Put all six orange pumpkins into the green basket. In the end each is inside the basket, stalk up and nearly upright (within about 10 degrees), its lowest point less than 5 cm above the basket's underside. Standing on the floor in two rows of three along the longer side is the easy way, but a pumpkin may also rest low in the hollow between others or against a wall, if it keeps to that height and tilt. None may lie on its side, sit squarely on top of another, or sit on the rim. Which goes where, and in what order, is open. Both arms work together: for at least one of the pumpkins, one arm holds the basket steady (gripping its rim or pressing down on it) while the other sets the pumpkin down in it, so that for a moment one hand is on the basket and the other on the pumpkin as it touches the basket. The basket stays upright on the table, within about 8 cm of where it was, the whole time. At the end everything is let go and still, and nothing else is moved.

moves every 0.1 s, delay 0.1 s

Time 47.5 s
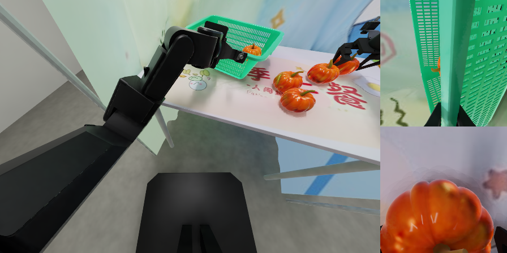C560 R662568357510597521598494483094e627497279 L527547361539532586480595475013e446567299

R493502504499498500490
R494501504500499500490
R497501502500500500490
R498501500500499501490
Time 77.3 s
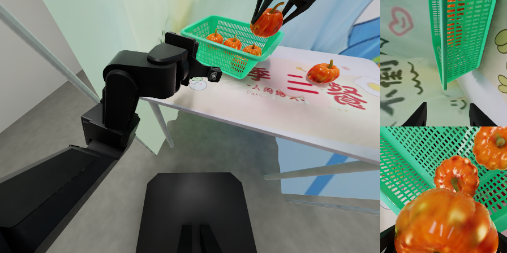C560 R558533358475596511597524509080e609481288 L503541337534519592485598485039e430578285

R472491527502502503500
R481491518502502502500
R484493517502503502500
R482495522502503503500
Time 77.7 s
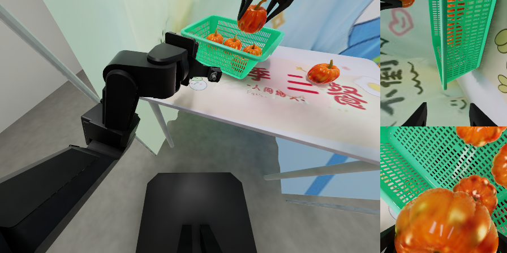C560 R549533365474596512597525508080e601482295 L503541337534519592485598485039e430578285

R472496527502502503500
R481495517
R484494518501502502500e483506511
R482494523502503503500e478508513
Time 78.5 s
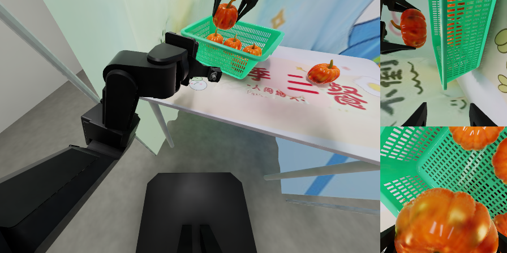C560 R531535379472595515596528507080e582486305 L503541337534519592485598485039e430578285

R479498524502504502500
R481498516
R489496515501502502500
R495495515502503502500
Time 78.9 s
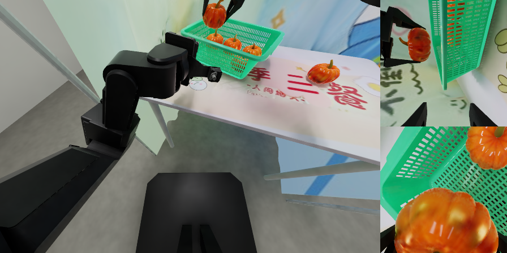C560 R522536385470594516595529507080e572488308 L503541337534519592485598485039e430578285

R495496514502503502500
R494496511
R496496509
R497495508
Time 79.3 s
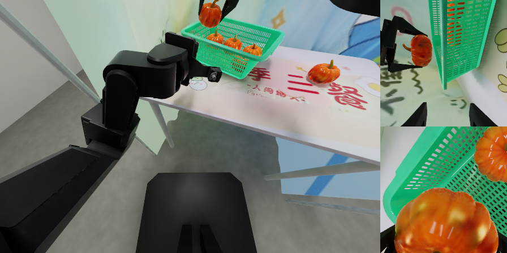C560 R519537389470594517595530506080e566490309 L503541337535519592485598485039e430578285

R498495508
R497495508
R497496508501502501500
R500496506501503501500
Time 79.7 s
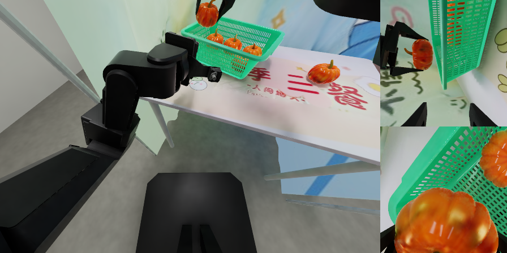C560 R517537391469594517595530506080e562490310 L503541337535519592485598485039e430578285

R503496504
R504495503
R503495503
R503495503
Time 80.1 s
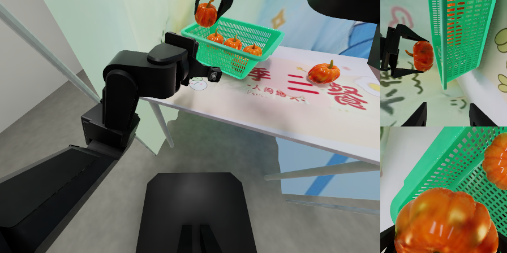C560 R516537391469593518595530505080e560491310 L503541337535519592485598485039e430578285

R503495502
R500496501
R501496501
R501498501
hold
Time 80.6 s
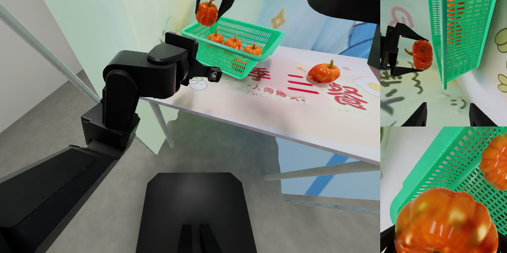C560 R517537392469593518595531504080e560491310 L503541337535519592485598485039e430578285

hold
R502513499499500500500
R503528498498501499500
R503539497496501498500
R504546496495500498500
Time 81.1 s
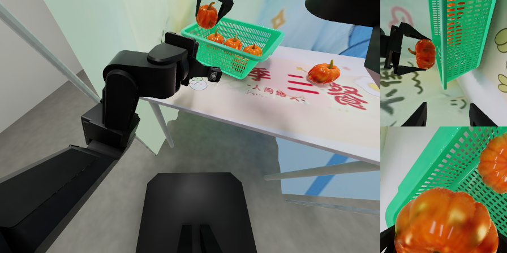C560 R517543392469594518595531502080e561494311 L503541337535519592485598485039e430578285

R504536497497500498500
R504532497498500498500
R503532497498500498500
R504533497
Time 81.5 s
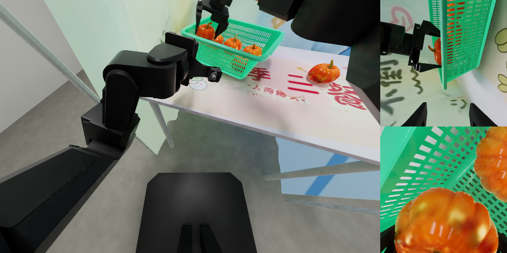C560 R518555392470594516595530500080e561500312 L503541337535519592485598485039e430578285

R504530497
R504523498
R504520498
R504515498500500499514
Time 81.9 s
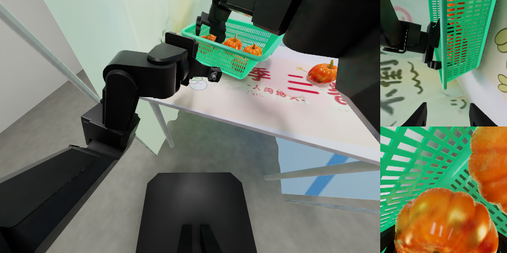C560 R518563392471595515596529499080e561504313 L503541337535519592485598485039e430578285

R504510498499499499508
R504505497
R505504499
R504504499
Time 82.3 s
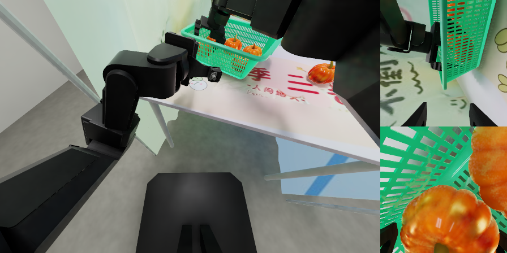C560 R518565392471594515596529500088e561506313 L503541337535519592485598485039e430578285

R505504499
R504503499
R502490499
R499476499
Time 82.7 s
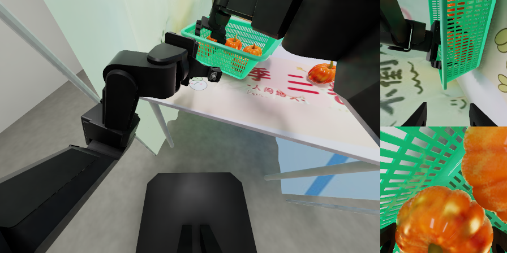C560 R519565391472595514596529499088e561504313 L503541337535519592485598485039e430578285

R496460501502500500500
R496445503504500501500
R498441500504499501512
R501445498504500500512
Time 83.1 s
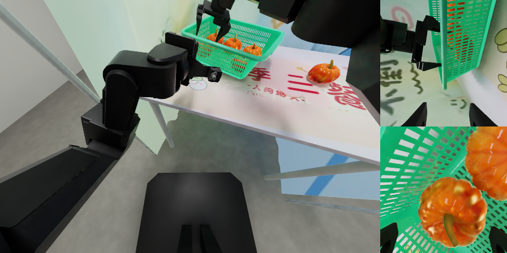C560 R519549391472595516596528499092e564497311 L503541337535519592485598485039e430578285

R520455491504500499508
R535462485504501499500
R541477482503500499500
R534487483503499499500
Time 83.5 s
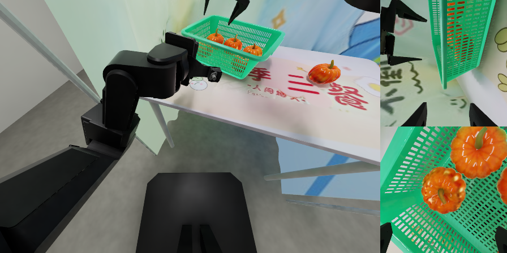C560 R534535388474594521596527497099e575488307 L504541337535519592485598485039e430578285

R524494481502498498500
R510495486501498499500
R514494488501498499500
R522495487502499498500
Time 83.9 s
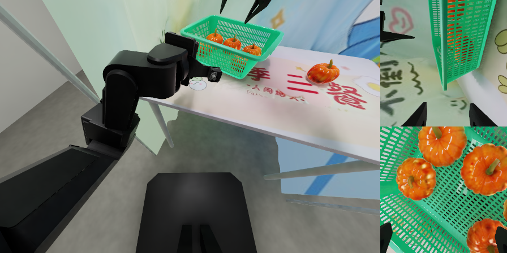C560 R542535382475595521597526498099e589487302 L503541337535519592485598485039e430578285

R532496484
R523495489
R520497489501500498500
R521498487
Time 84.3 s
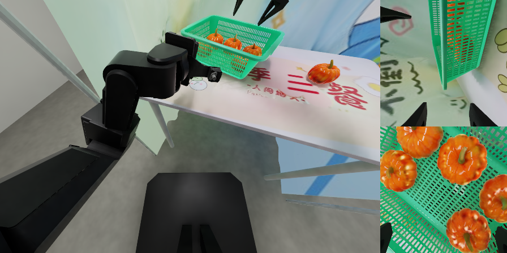C560 R553535378478595522597524496099e600486298 L504541337535519592485598485039e430578285

R530498484501500498500
R523497490
R519498490501500499500
R521500488501499498500
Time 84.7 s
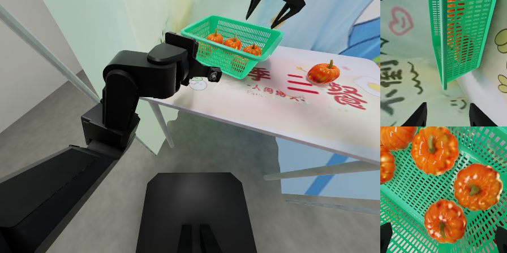C560 R564536374480595523597522495099e608486293 L504541337535519592485598485039e430578285

R532501485501501498500
R522499490
R519498490
R521500488501499498500
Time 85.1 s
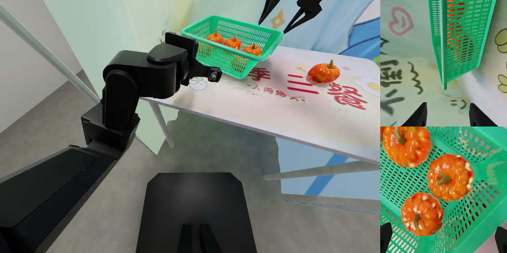C560 R574538369482596523598520493099e615487287 L504541337535519592485598485039e430578285

R532501484
R522500489500500499500e511494486
R519500490500500498500e509493487
R522500489500500497500
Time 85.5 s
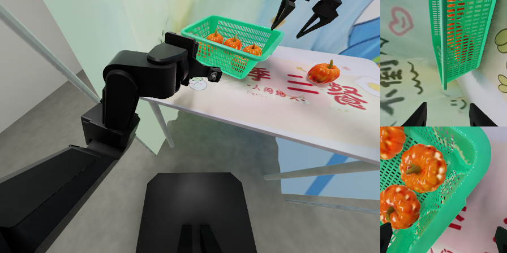C560 R585540365484596523598518492099e621488281 L504541337535519592485598485039e430578285

R531503486
R522501490
R520500490499501499500
R522501488499499497500
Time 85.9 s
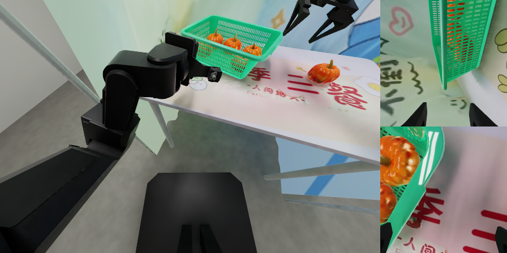C560 R596543361487597522598516490099e626488276 L504541337535519592485598485039e430578285

R531503486499501498500
R522502490e507495487
R520501491500501499500e505493489
R524499490499500498500
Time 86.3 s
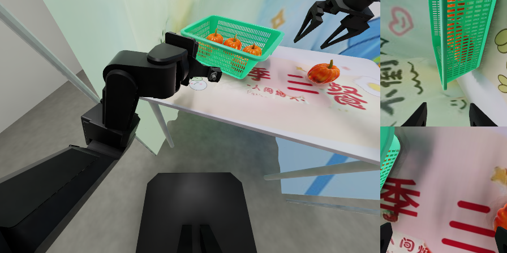C560 R606545356489597520599513489099e630488271 L504541337535519592485598485039e430578285

R533503487499502498500
R524502491
R522501491499501499500
R525500491498500498500
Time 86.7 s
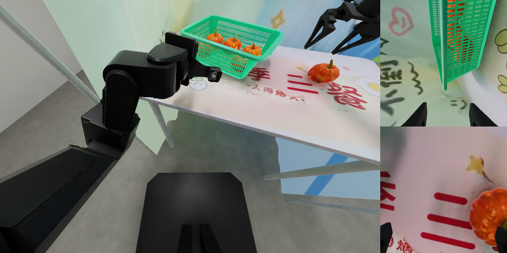C560 R615548351492598517599510490099e633488267 L504541337535519592485598485039e430578285

R531501490499503499500e504494489
R529500493500504499500e502493491
R523497494500503498500
R518497496500502499500
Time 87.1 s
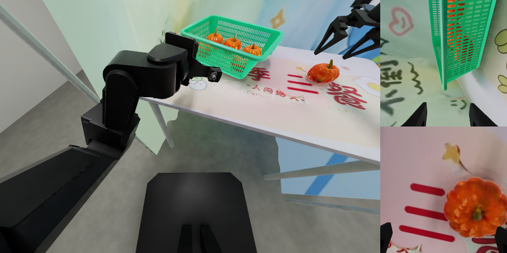C560 R624550348494599515599508488099e634488264 L503541337535519592485598485039e430578285

R517497496
R517496498500502499500
R514496498e498492498
R511496500e497491499
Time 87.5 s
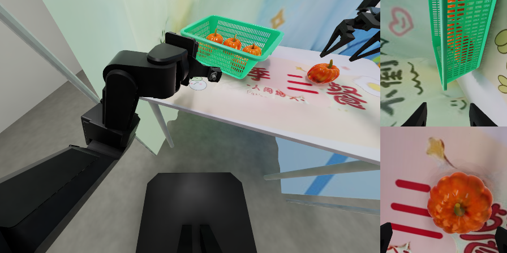C560 R629551345495599513599507487099e635488262 L503541337535519592485598485039e430578285

R510494500
R508495501
R508495500500501499500
R508495500
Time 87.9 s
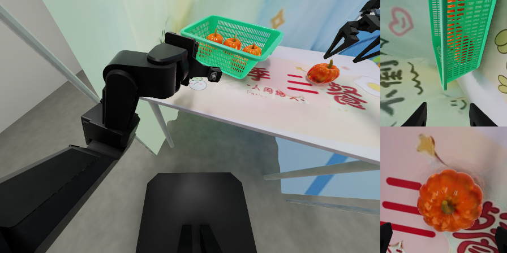C560 R631552344496599512599506487099e635487262 L503541337535519592485598485039e430578285

R506494502
R504494502e498494499
R503494502
R502493503
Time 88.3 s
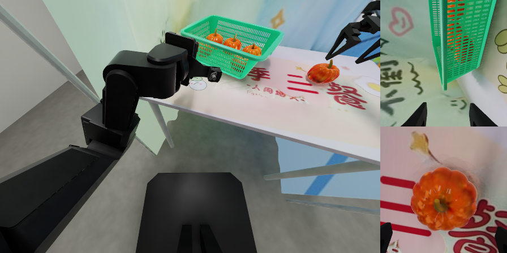C560 R633552344497599511599505486099e635486262 L503541337535519592485598485039e430578285

R500493504
R500494504
R498496503
R498497502
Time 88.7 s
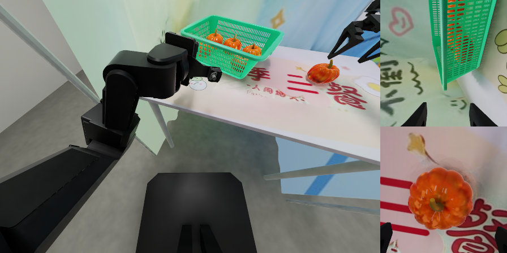C560 R634551344497599512599505486099e635486261 L503541337535519592485598485039e430578285

R498498501
hold
hold
hold
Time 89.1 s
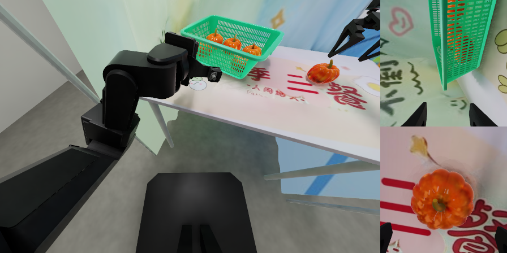C560 R633550344496599512599505486099e634485263 L503541337535519592485598485039e430578285

R497513502497499498500
R494526504494498496500
R495533502492498496500
R499536498491499496500
R504529498495500498500
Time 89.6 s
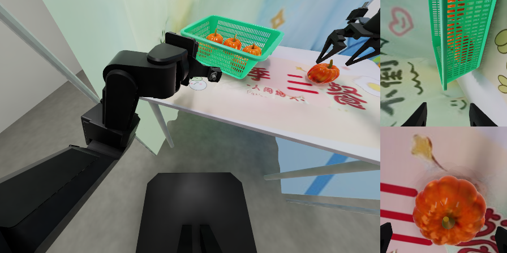C560 R631559346501600505599500489099e631486268 L503541337534519592485598485039e430578285

R504525498
R504522497
R503523497
R503516497
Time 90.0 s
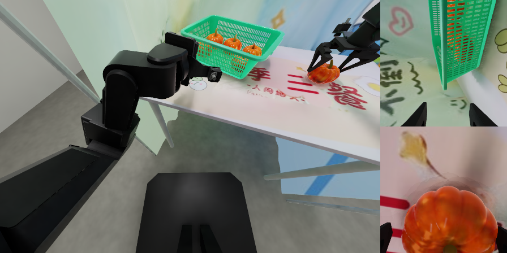C560 R631566347502600505599499489099e630489271 L503541337535519592485598485039e430578285

R502509497
R502504498499501499495
R501504498499500500495
R501504498499500500490
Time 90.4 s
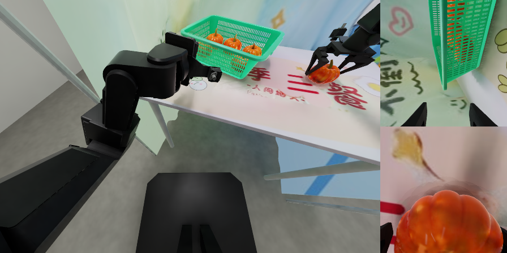C560 R631567347502600504599499489094e630490271 L503541337535519592485598485039e430578285

R502504498499501499490
R501504498499500500490
R501503498499500500490
R501503498499501500490
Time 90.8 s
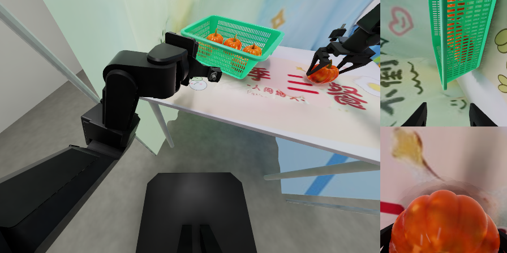C560 R631568347502600504599499489084e630490272 L503541337535519592485598485039e430578285

R501503499500500500490
R501503499500500500495
R501503498499500500495
R500490498499500500495
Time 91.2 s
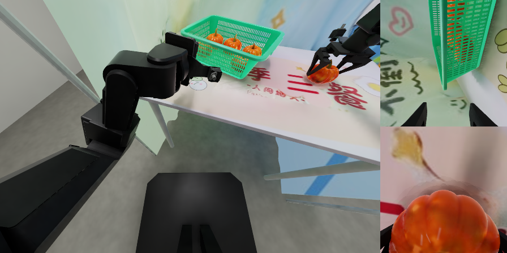C560 R631568347502600504599499489084e630489271 L503541337535519592485598485039e430578285

R500477498500500500505
R486462506
R471451513503499500500e487473500
R455453519503497500500e479471509
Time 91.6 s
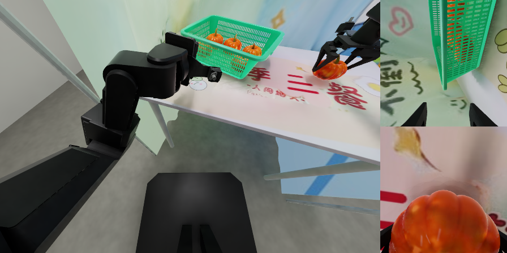C560 R630558347501600503599499485084e628485272 L504541337535519592485598485039e430578285

R446458519502495499500
R451470514501495500500
R458475512502496501500
R462476511502497501500
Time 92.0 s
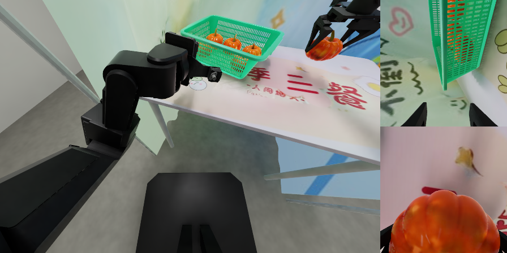C560 R613547353503600503599498488084e620478277 L503541337534519592485598485039e430578285

R471480508502497501500
R469480509502497501500
R466481510
R460478513502497501500
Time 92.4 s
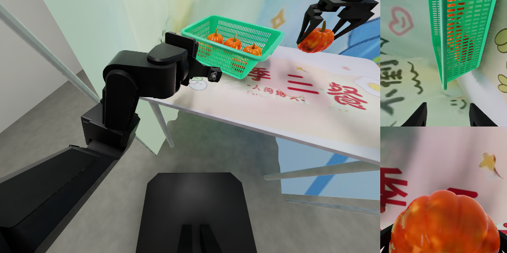C560 R602543356502600502599498489084e614475280 L504541337535519592485598485039e430578285

R469482510502497501500
R473485510
R470485511e487499510
R462482515e482499513
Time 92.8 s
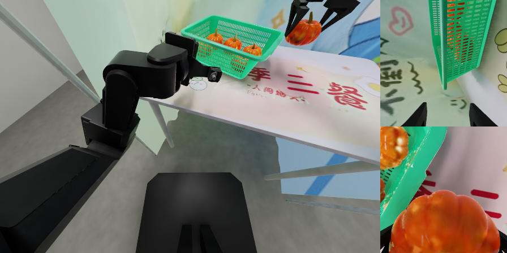C560 R590538360502600503599498490084e608473284 L504541337535519592485598485039e430578285

R470488511502497501500
R473491510
R470490512
R462489514
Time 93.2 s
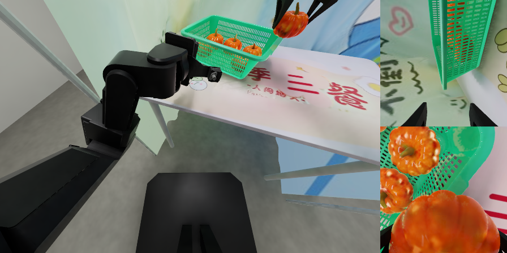C560 R579536364502600504600498491084e601472289 L504541337535519592485598485039e430578285

R470490510
R473492510e487503509
R471493512501500502500e484505511
R462495514502498502500
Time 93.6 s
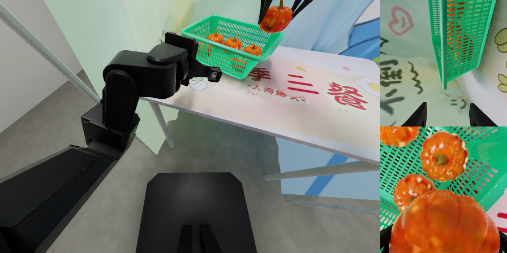C560 R568535368502600504600498492084e593473294 L504541337535519592485598485039e430578285

R470493510
R471494509
R470497512
R465499512
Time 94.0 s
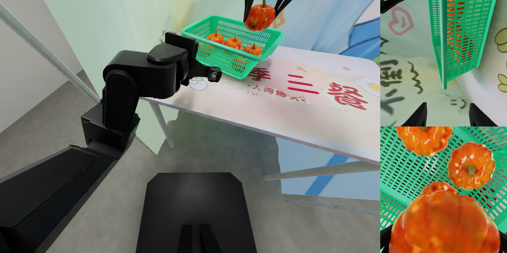C560 R556535372502600505600498493084e584474298 L504541337535519592485598485039e430578285

R470497509
R478496508e488507507
R484496507e491508506
R483499506501499503500
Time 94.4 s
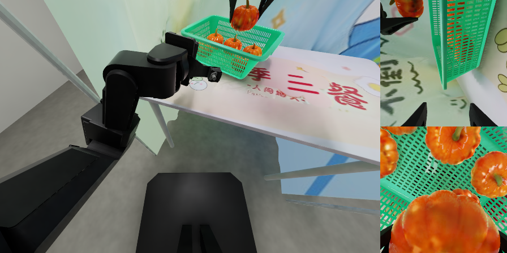C560 R547536376503600505600498493084e576477302 L503541337535519592485598485039e430578285

R484497504
R486495504
R489496503
R490497503
